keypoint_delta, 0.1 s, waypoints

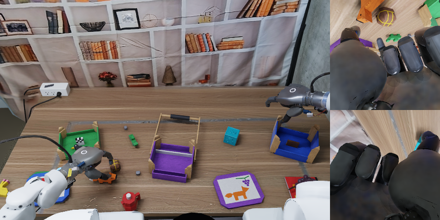R 435 759 792, 4 95 31, 45 26 -85, 71, tips -70 -124 233, -69 -208 232, -28 -136 138, -7 -141 132, 7 -152 120. L -223 875 610, 27 95 18, -1 -19 98, 41, tips -67 142 222, -67 192 221, -32 148 126, -15 158 120, 5 162 111. Camera 963, -1 68 73, 100 1 0

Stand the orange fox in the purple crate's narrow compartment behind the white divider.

R499502501500500503503502496t500500500i500500500 L501500500500500505500501496t500501500i500499500
